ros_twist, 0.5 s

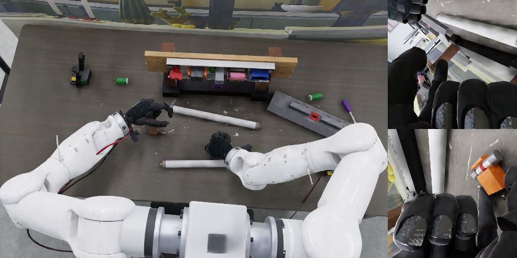R 349 -37 10, 21 -15 -97, -57 -82 0, 23, tips 5 -139 202, 5 -167 194, 2 -128 109, 15 -127 98, 24 -125 89. L 391 149 136, -31 -94 -16, 95 -29 -14, 17, tips -9 147 188, -3 164 183, -18 123 105, -6 123 92, 0 126 80. Camera -41 48 1253, 34 1 -94, 7 -100 1

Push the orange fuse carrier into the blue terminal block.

right_twist: {linear: {x: -0.001, y: 0.000, z: 0.016}, angular: {x: 0.00, y: 0.00, z: 0.00}}
right_gripper: {position: 0.000}
right_thumb: {thumb_x: 0.011, thumb_y: -0.008, thumb_z: -0.005}
right_index: {index_x: 0.006, index_y: 0.010, index_z: -0.006}
right_middle: {middle_x: 0.000, middle_y: 0.000, middle_z: 0.000}
right_ring: {ring_x: 0.000, ring_y: 0.000, ring_z: 0.000}
right_little: {little_x: 0.000, little_y: 0.000, little_z: 0.000}
left_twist: {linear: {x: 0.000, y: 0.000, z: 0.000}, angular: {x: 0.00, y: 0.00, z: 0.00}}
left_gripper: {position: 0.019}
left_thumb: {thumb_x: -0.002, thumb_y: -0.001, thumb_z: 0.001}
left_index: {index_x: 0.000, index_y: 0.000, index_z: 0.000}
left_middle: {middle_x: 0.000, middle_y: 0.000, middle_z: 0.000}
left_ring: {ring_x: 0.000, ring_y: 0.000, ring_z: 0.000}
left_little: {little_x: 0.000, little_y: 0.000, little_z: 0.000}
